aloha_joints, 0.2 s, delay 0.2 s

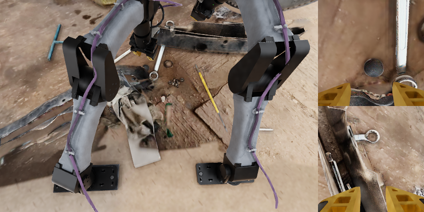R joints 3 141 146 -61 -16 -61, 590 -161 180, 52 30 -80, 82 -42 38, 23. L joints -23 151 144 -80 0 1, 472 40 68, 5 -2 -100, -40 -92 0, 42. Camera 59 4 584, 33 -3 -94, -3 -100 2
[-0.404, 2.628, 2.518, -1.405, -0.001, 0.014, 0.45, 0.052, 2.458, 2.551, -1.066, -0.279, -1.060, 0.25]

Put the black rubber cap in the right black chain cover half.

[-0.408, 2.697, 2.552, -1.424, -0.004, 0.027, 0.46, 0.063, 2.345, 2.430, -1.079, -0.105, -0.604, 0.40]
